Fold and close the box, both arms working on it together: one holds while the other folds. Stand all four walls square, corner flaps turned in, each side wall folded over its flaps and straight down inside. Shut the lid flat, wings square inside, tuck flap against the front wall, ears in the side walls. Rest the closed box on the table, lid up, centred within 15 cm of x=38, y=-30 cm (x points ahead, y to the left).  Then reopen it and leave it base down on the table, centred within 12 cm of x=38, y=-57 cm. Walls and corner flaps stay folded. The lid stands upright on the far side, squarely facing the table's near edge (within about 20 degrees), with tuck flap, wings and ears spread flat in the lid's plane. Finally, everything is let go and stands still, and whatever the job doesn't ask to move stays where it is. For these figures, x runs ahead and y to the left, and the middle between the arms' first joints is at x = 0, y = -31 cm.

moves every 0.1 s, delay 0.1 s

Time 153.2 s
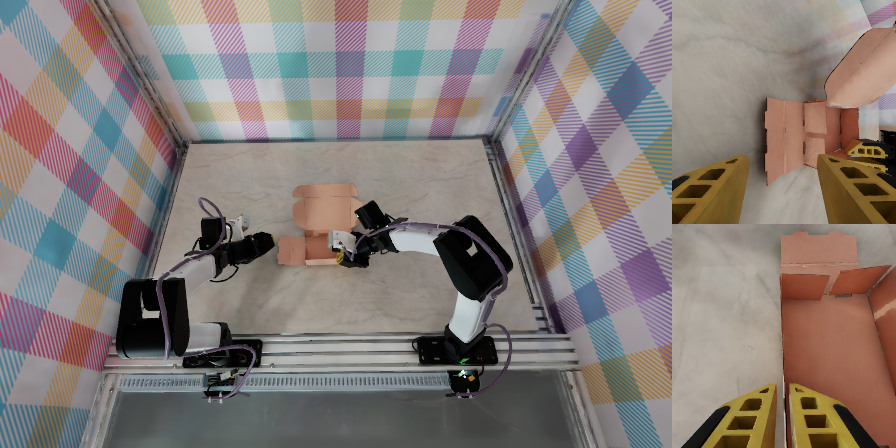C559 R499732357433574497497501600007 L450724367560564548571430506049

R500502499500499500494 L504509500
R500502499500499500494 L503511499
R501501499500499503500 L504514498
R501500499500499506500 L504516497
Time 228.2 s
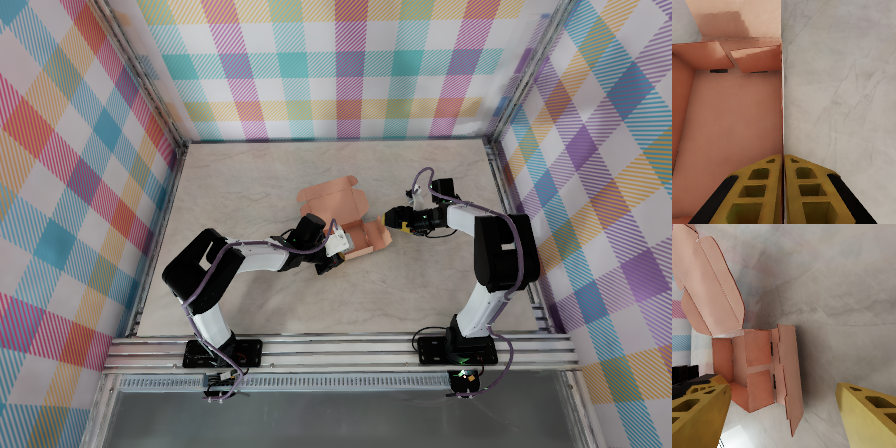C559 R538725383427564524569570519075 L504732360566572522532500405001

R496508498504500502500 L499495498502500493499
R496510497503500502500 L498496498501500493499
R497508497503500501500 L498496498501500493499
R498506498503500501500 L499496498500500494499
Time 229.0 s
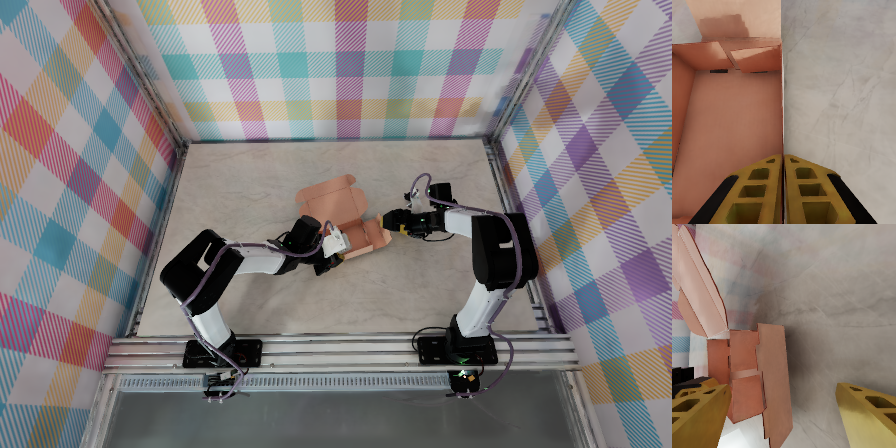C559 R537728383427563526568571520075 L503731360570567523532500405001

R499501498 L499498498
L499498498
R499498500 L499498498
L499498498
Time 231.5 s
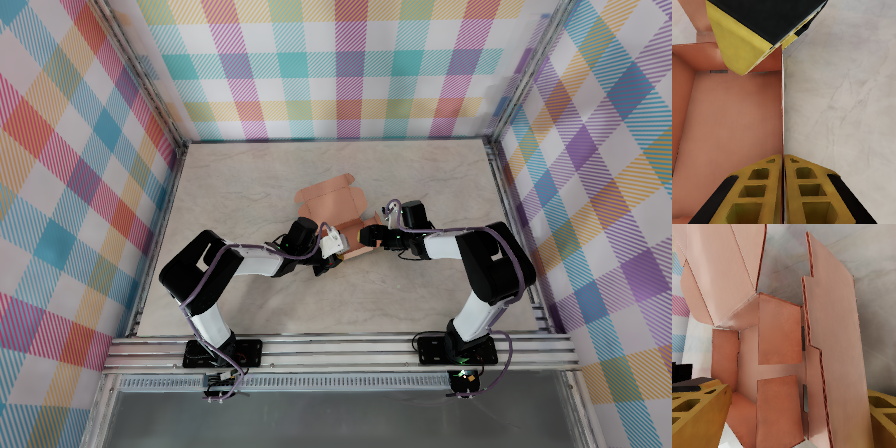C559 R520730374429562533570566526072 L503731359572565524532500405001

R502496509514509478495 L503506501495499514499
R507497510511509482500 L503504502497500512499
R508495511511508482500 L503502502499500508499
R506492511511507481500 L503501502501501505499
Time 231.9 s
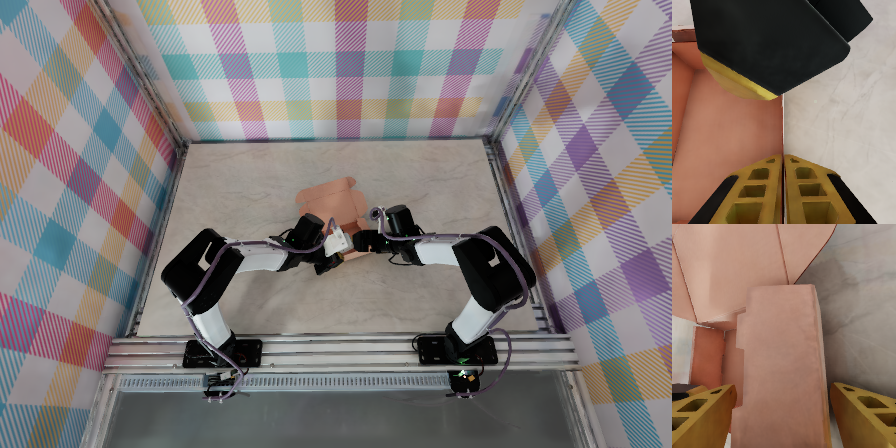C559 R517732373441570541581550530066 L503732359565573520533497406001

R504490511513506479492 L503500502502501503499
R502486513514506478492 L503500503502501503499
R504484516513506484500 L503499503502501503499
R504482516510506490500 L503499503
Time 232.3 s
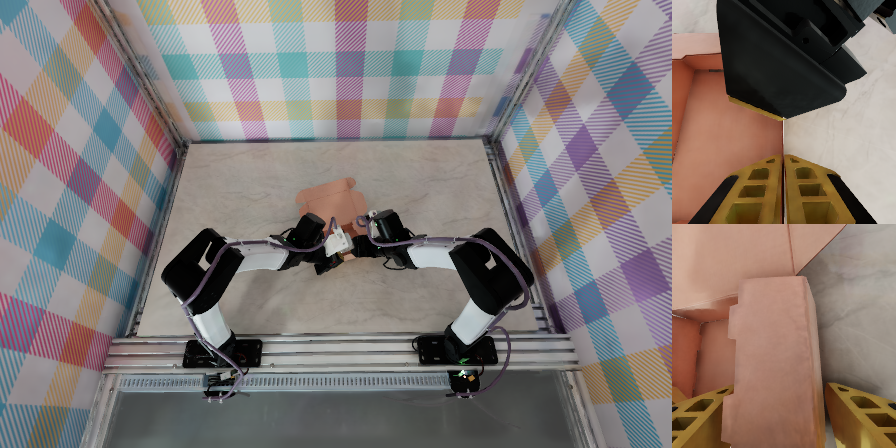C559 R517734372454576545588534532059 L503732359564574520533497406001

R504482516508505495500 L503500502
R503482514507504496500 L502500502
R502482513506504497500
R502482513506504498500
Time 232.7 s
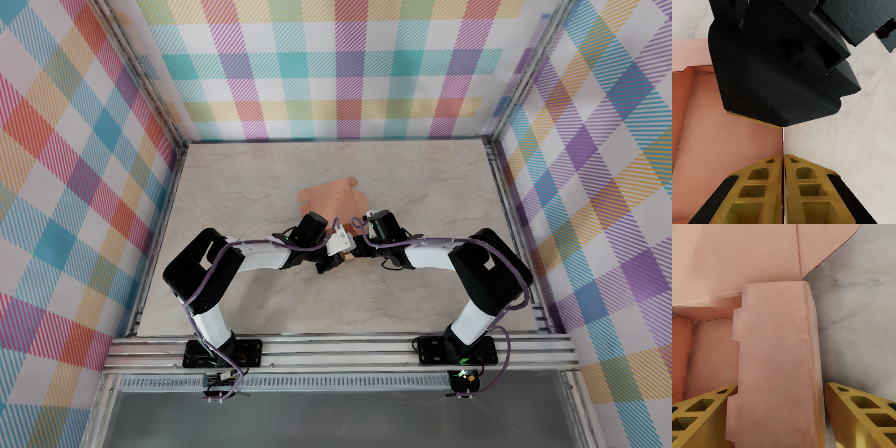C559 R517734373459578548591528532059 L504732360563575521532499405001

R501484511506503499500
R502489508504503499500
R503496504
R502500502
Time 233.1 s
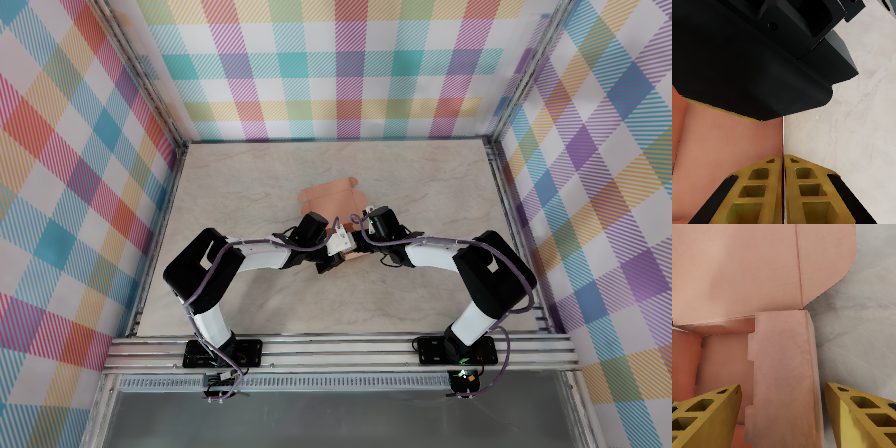C559 R517729375461575553591526532059 L504732360563575521532499405001

hold
hold
hold
hold
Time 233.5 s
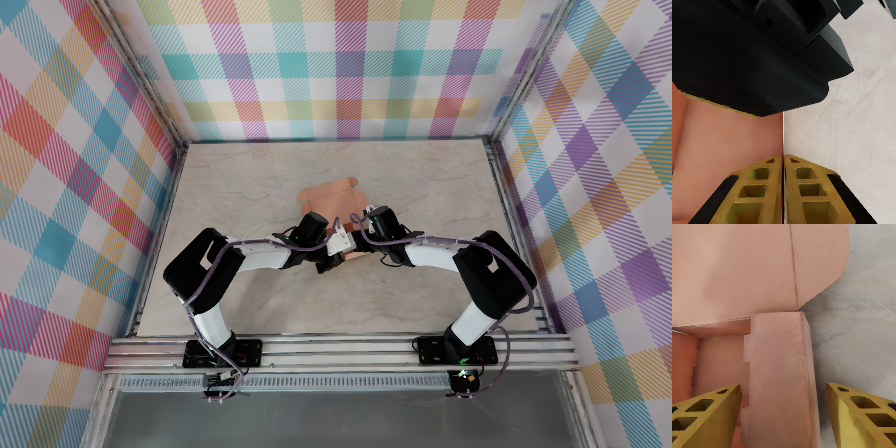C559 R518729376462576553592525531059 L504732360563575521532499405001

R499499500500500502504
R499498500
R499497500499500504508
R499496500499500504506
R498491501499500506500
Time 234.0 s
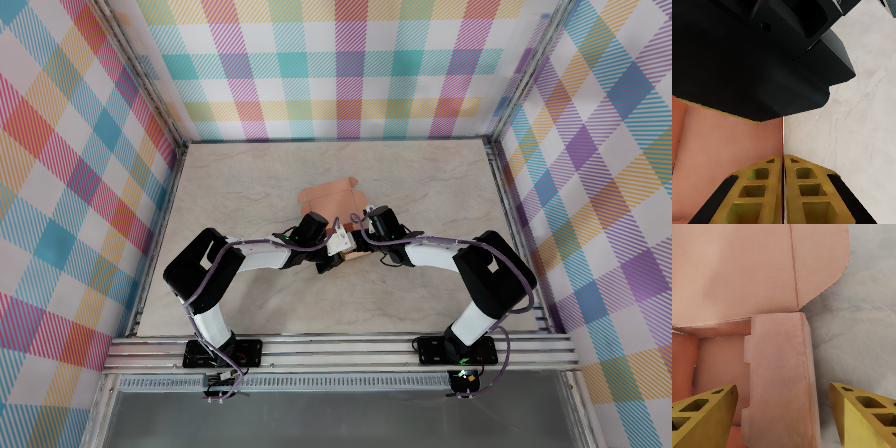C559 R518729376462576553592525531066 L504732360563575521532499405001

R497485502500500507500
R497481503500500509500
R497479504500500509500
R501482504501500503494
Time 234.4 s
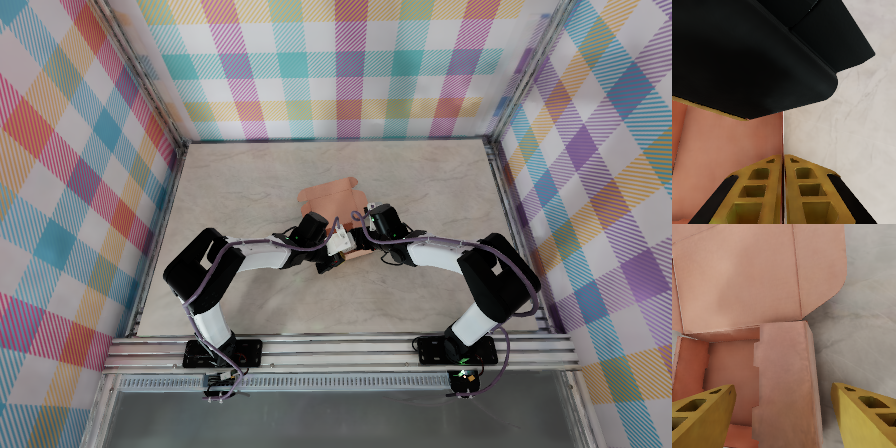C559 R517725377459573555591528531067 L504732360563575521532499405001

R504485504501500496494
R507491504503500488490
R510496504505500482493
R514501503506500477490
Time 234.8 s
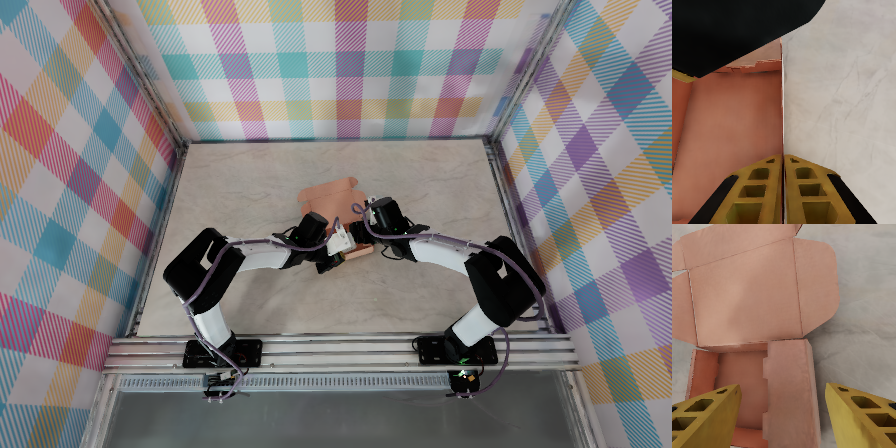C559 R518720379462573557592524531058 L504732360563575521532499405001

R514504503507500475493
R513511503505500481500
R511517502502501487500
R510522501500501491500
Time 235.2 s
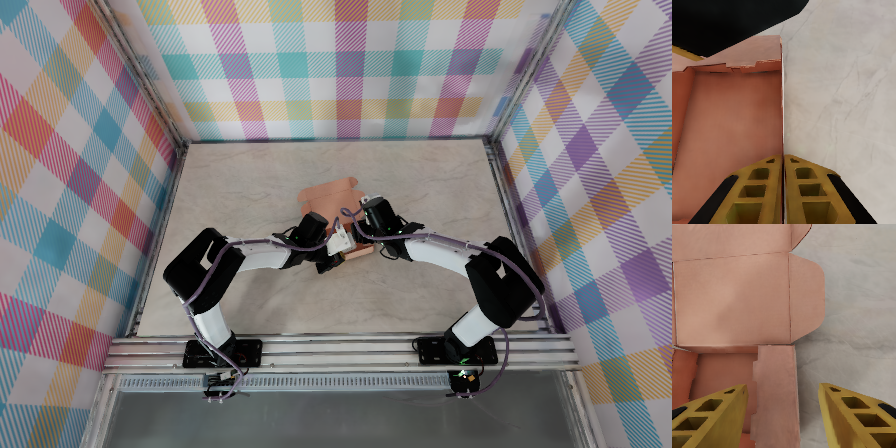C559 R520719380475573563594504533049 L504732360563575521532499405001

R507523499498501494500
R505524498498500495500
R504524498498500496500
R504525498499500497500
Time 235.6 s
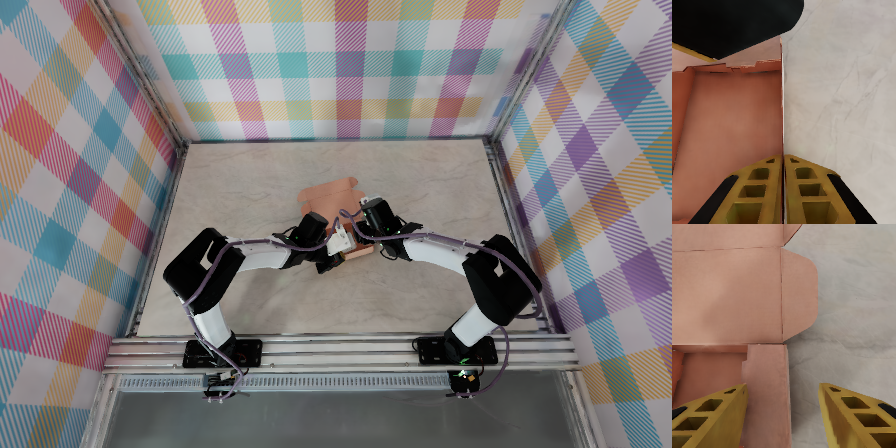C559 R521721381477574563594501533049 L504732360563575521532499405001

R504527498499500497500
R504527497499500497500
R504524497498500497500
R504520497
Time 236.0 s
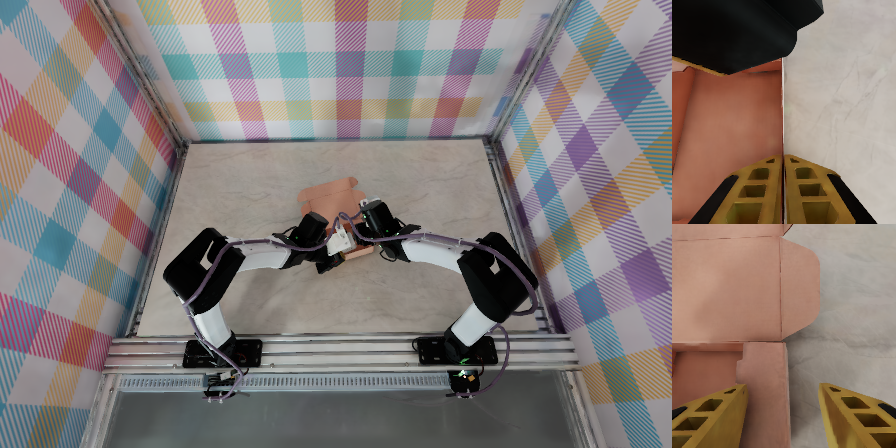C559 R521723381478574563594501533049 L504732360563575521532499405001

R503518497
R504518497
R504518497
R504516496
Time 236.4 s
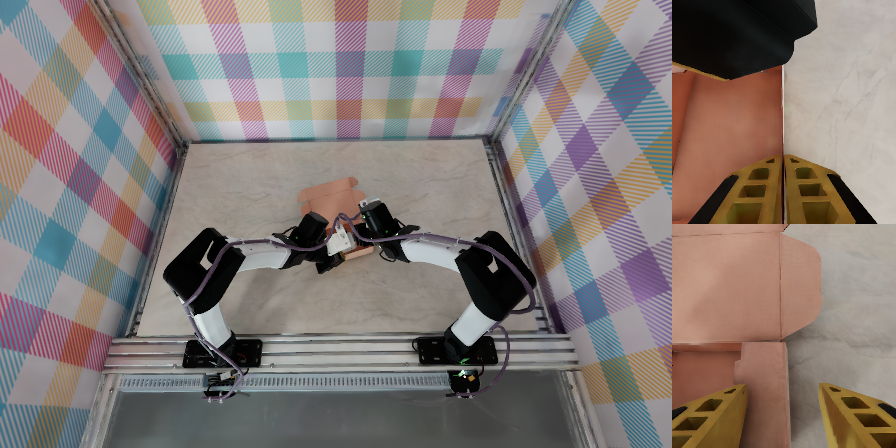C559 R521726380478575562594500533049 L504732360563575521532499405001

R503509498
R501502500
hold
hold
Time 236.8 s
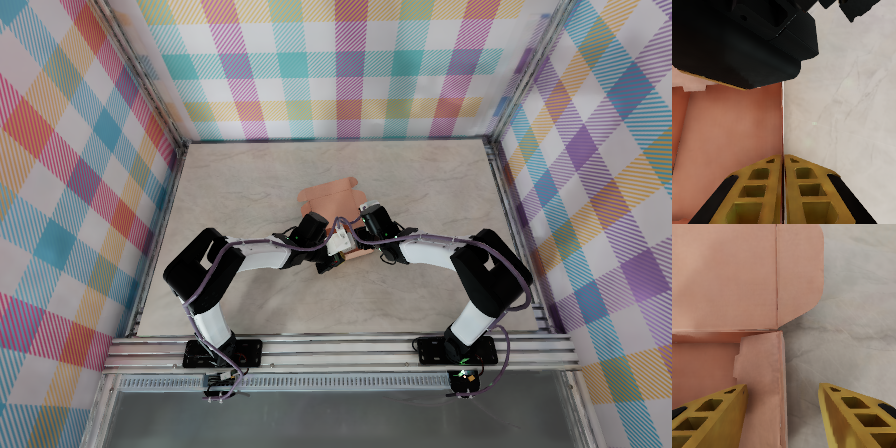C559 R522728380479576562594499533049 L504732360563575521532499405001

hold
hold
R500505500
R500509500
R499510500
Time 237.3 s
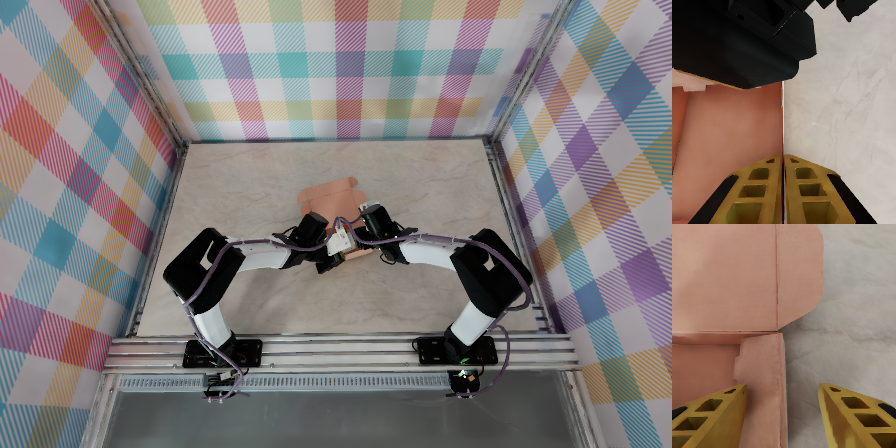C559 R521728380479576562594499533049 L504732360563575521532500405001

R500510500500500500491
R500508501501500501491
R500506501
R500505502501500501490
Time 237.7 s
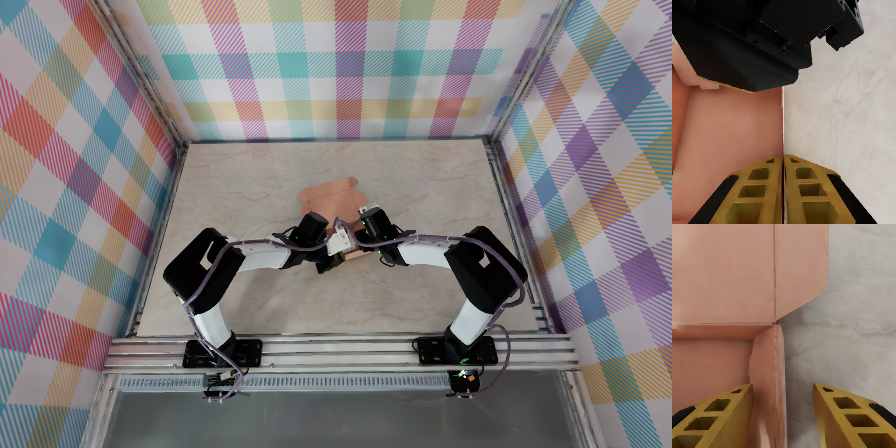C559 R522732380479576562594499533041 L504732360563575521532500405001

R500504503501500501490
R500502503500500502483
R501502502499500502488
R500500501499500503485
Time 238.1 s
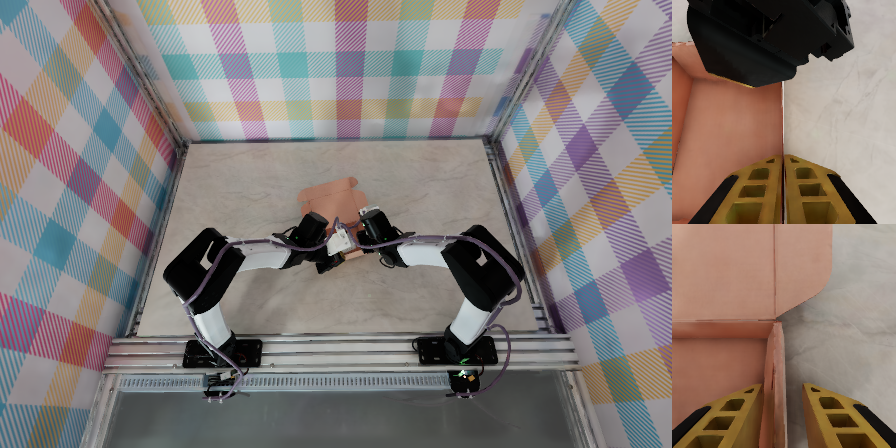C559 R522733380479576562594499533020 L504732360563575521532500405001

R499500500499500504491
R499501500498500504493
R499500500498500504500
R498500500498500504500
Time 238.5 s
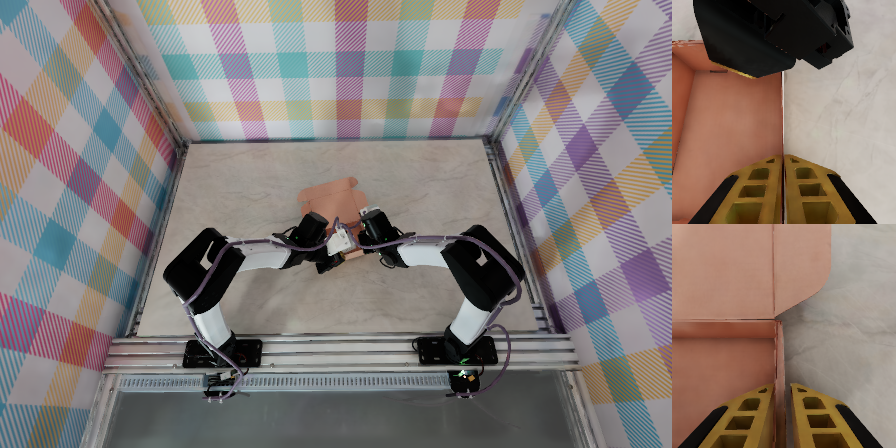C559 R522733380478575562594500533007 L504732360563575521532500405001

R499499500499500503500
R499499500499500503494
R499499500499500502494
hold
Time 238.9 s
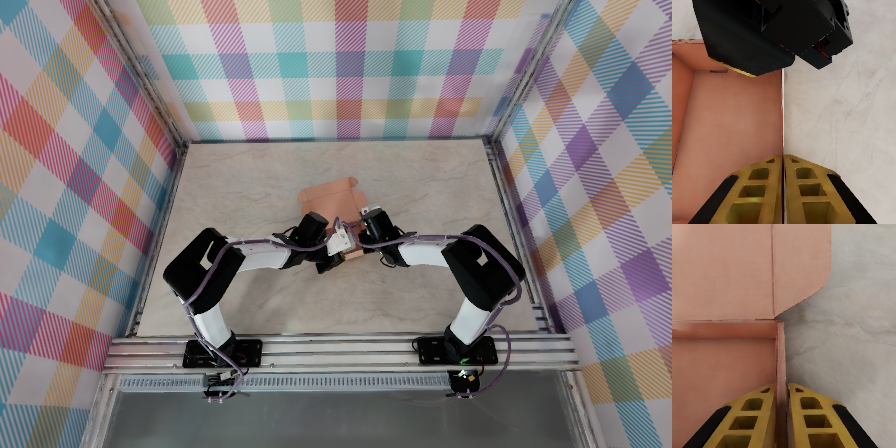C559 R522733380477576561594502533006 L504732360563575521532500405001

hold
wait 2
R500499500500500500514
R500499500500500500506
hold
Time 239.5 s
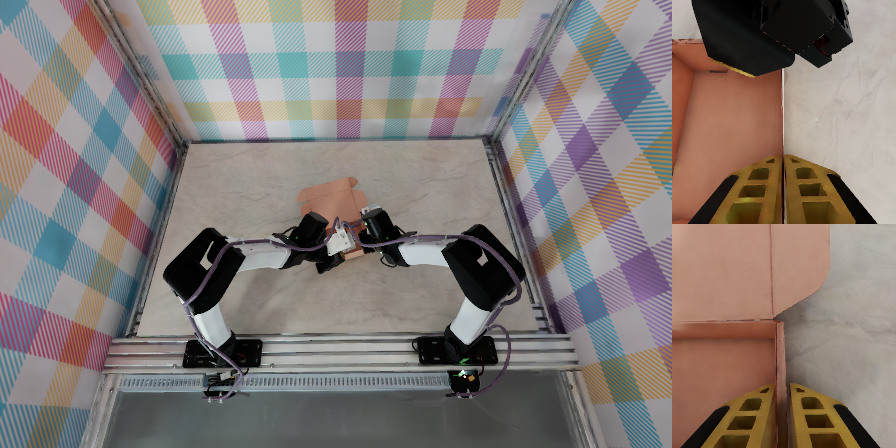C559 R522733380476576561594503533015 L504732360563575521532500405001

hold
hold
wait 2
R500499500501500500508
R500499500500500500508
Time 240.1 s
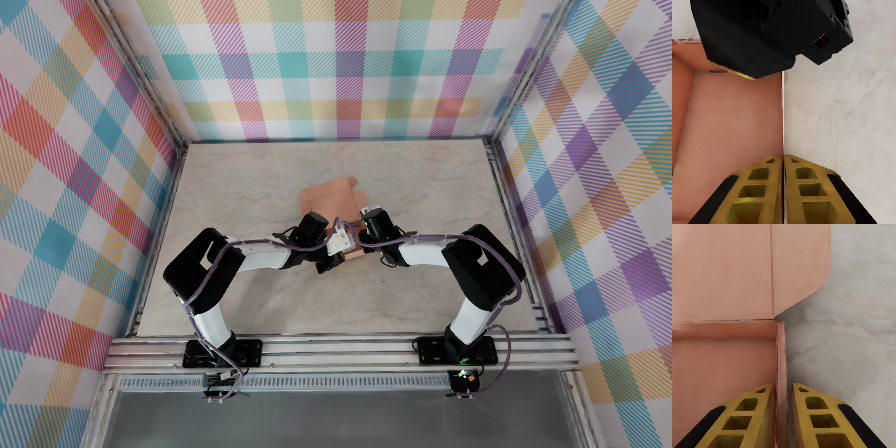C559 R522733380476576561594503533013 L504732360563575521532500405001

R500499500500500500505
R500499500
R499499500
hold
R500499500500500500510
R500499500500500500510
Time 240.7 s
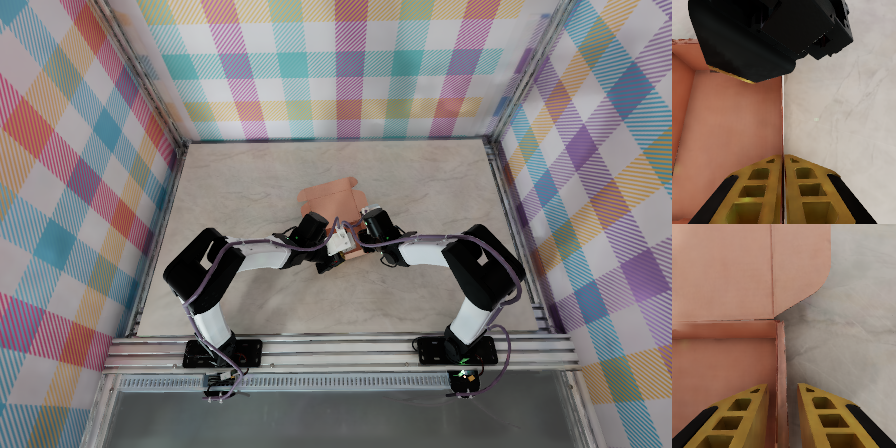C559 R522733380476576561594503533021 L504732360563575521532500405001

R499499500500500500505
R500499500
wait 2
R500490498
R501480497
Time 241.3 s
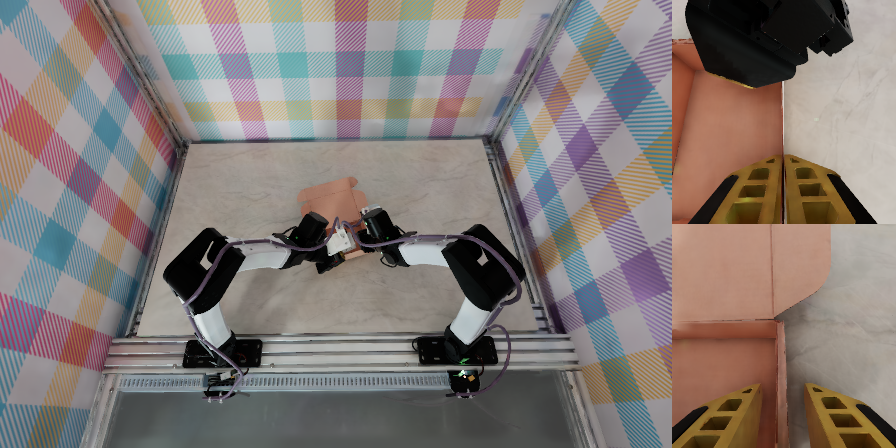C559 R522733380476576560594503533028 L504732360563575521532500405001

R501470496
R501464498502500500500
R502467508499500505507
R504474515495500510507
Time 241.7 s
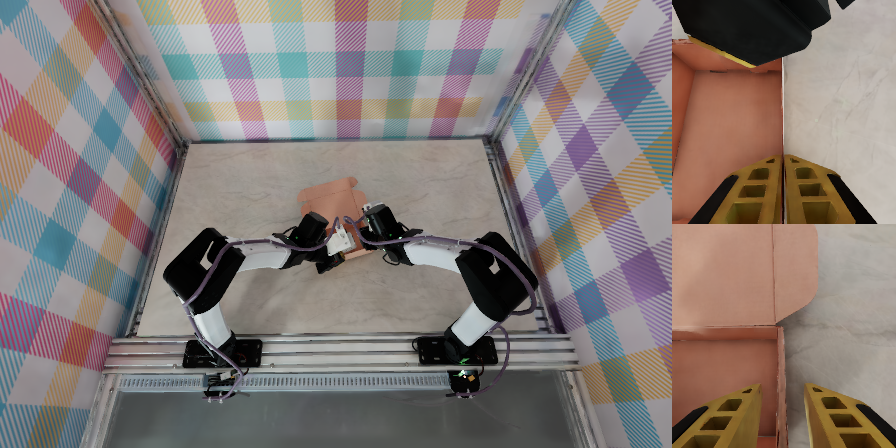C559 R522724379475575561594504533031 L504732360563575521532500405001

R505480519491499514508
R506481521490499516505
R499487518489493518500
R494495516489488519500
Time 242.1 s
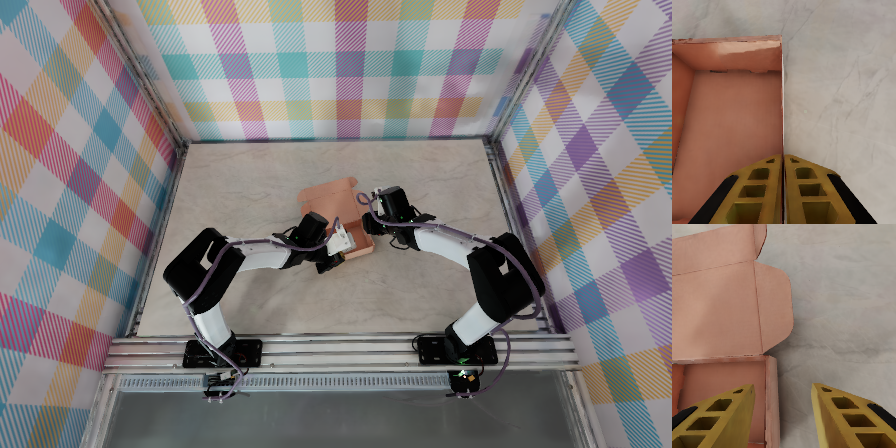C559 R526718386468575558594517530039 L504732360563575521532500405001

R492505515488484519500
R491511514487482518500
R489510513488480519500
R488505514489480520500
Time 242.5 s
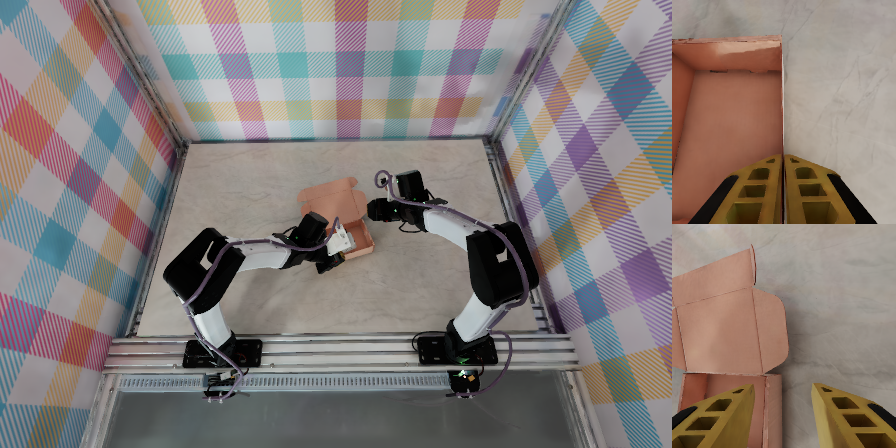C559 R527718393450573547586538533039 L504732360563575521532500405001

R488503507493483515500
R489503505493484514500
R490504503493485513500
R492505506493486513500
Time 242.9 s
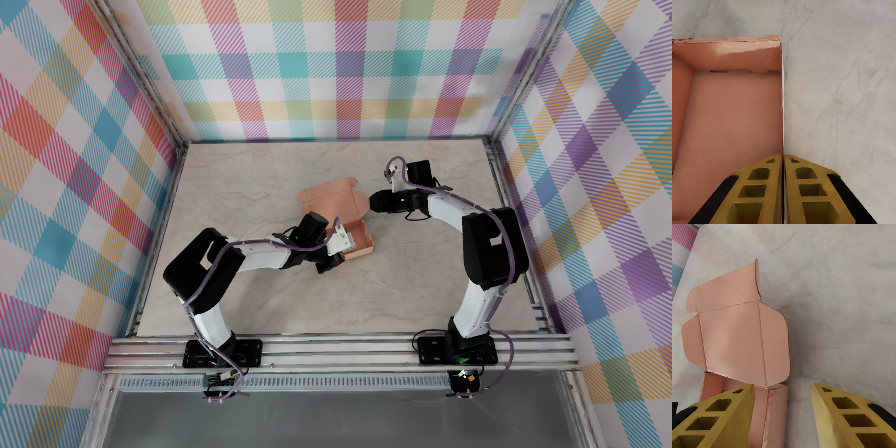C559 R526717399433566534574554541039 L504732360563575521532500405001

R496507503494489510500
R496507500494490509500
R495506500494490509500
R495506503494490509500
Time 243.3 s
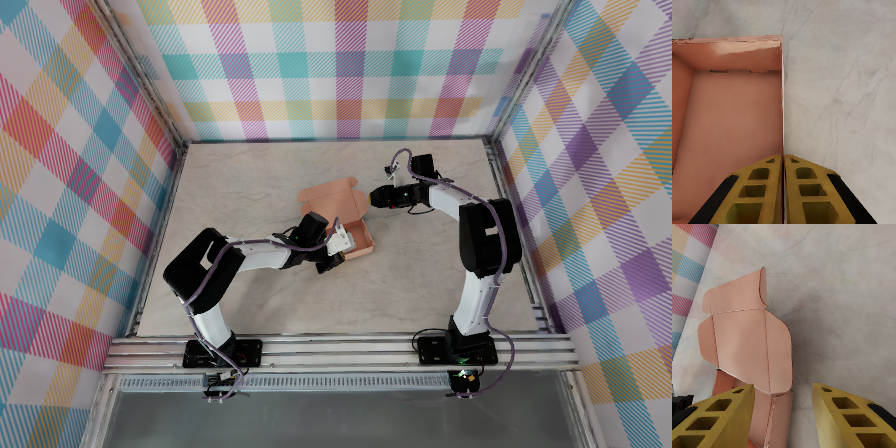C559 R526717401427562528567560543039 L504732360563575521532500405001

R497507504494491510500
R497508502494491509500
R497508499495492508500
R496507496495494506500
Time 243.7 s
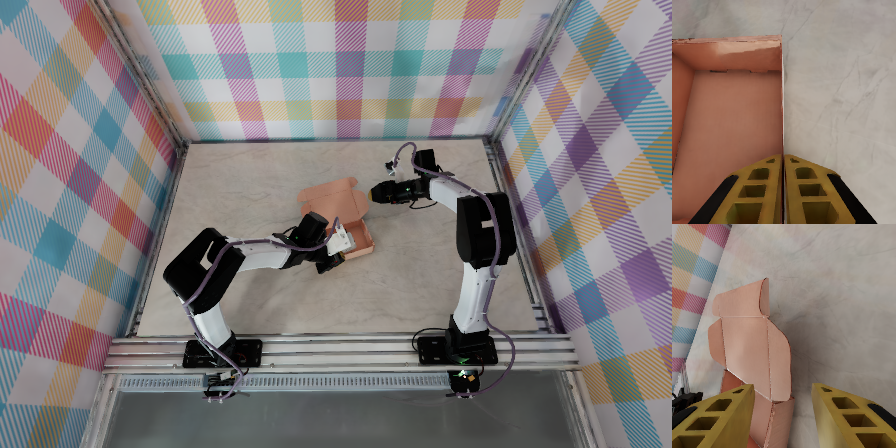C559 R526717404421558522561566545039 L504732360563575521532500405001

R496507495496495504500
R497507496497496503500
R497507497497496503500
R497507497497497503500
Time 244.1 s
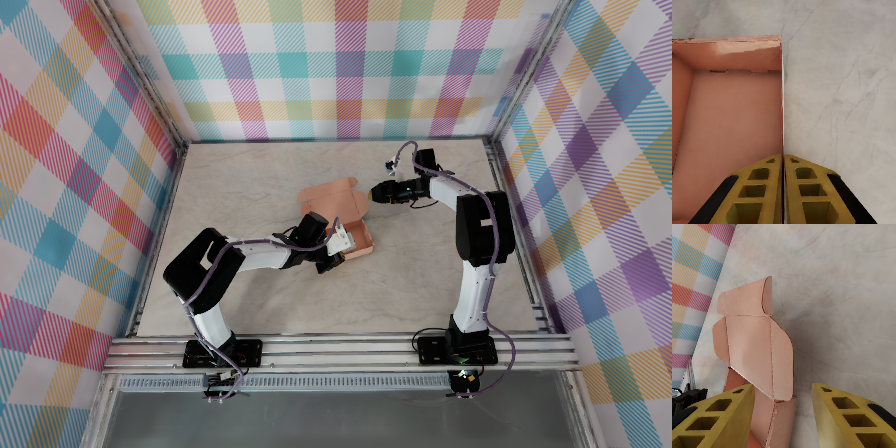C559 R525717404420556520558568545039 L504732360563575521532500405001

R498507498497497502500
R500505498
hold
hold
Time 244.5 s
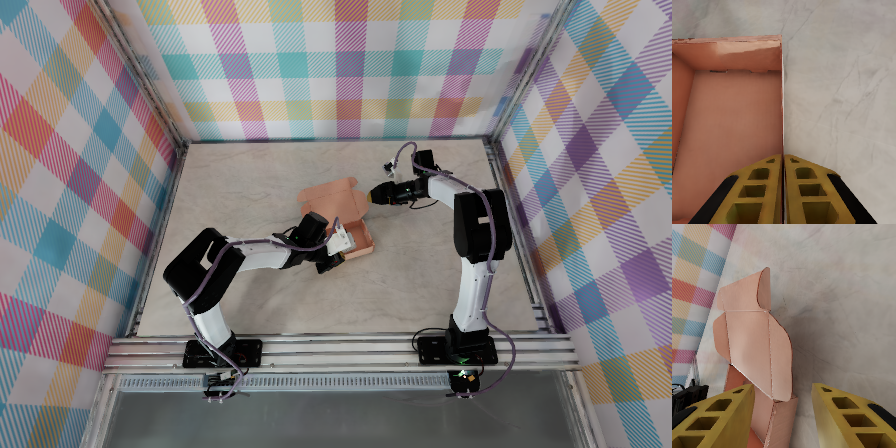C559 R525719403418555516556570545039 L504732360563575521532500405001

hold
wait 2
R492506500499500500500
R484512500497500501500
R477518500496500501500
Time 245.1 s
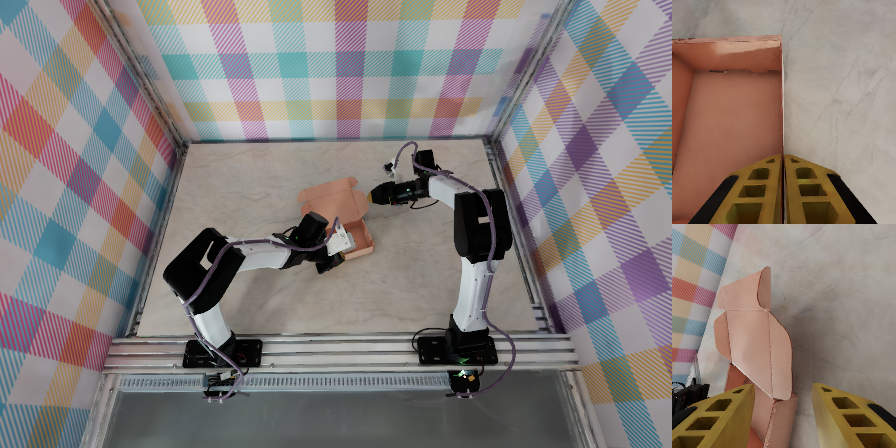C559 R525720403418555515555571544039 L504732360563575521532500405001

R472520501496500502500
R476511501499501498494
R484502502503503494494
R491495503507507487491
